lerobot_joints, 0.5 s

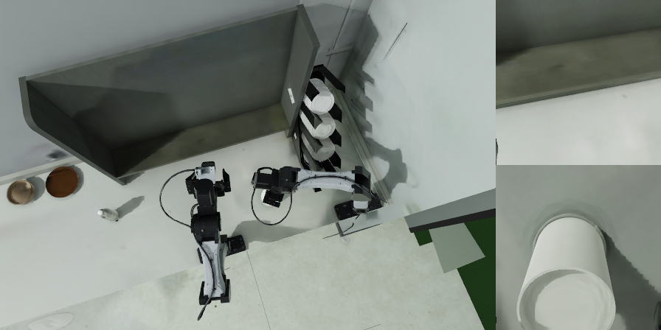R joints 68 107 97 -72 3 12, 155 40 146, 11 11 -99, 82 -57 3, 95. L joints -12 52 80 -63 0 0, 238 261 350, 80 -17 -58, -20 -98 1, 98. Camera -95 214 1509, 27 -8 -96, -29 -96 -1
{"right_j1.pos": 67.6, "right_j2.pos": 106.7, "right_j3.pos": 97.0, "right_j4.pos": -72.0, "right_j5.pos": 3.4, "right_j6.pos": 12.0, "right_grip.pos": 96, "left_j1.pos": -12.0, "left_j2.pos": 51.7, "left_j3.pos": 79.6, "left_j4.pos": -63.1, "left_j5.pos": -0.2, "left_j6.pos": -0.5, "left_grip.pos": 100}

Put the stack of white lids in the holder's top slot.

{"right_j1.pos": 67.1, "right_j2.pos": 93.0, "right_j3.pos": 93.1, "right_j4.pos": -69.7, "right_j5.pos": 5.3, "right_j6.pos": 10.7, "right_grip.pos": 97, "left_j1.pos": -12.3, "left_j2.pos": 51.5, "left_j3.pos": 79.6, "left_j4.pos": -64.0, "left_j5.pos": -0.4, "left_j6.pos": -0.3, "left_grip.pos": 100}
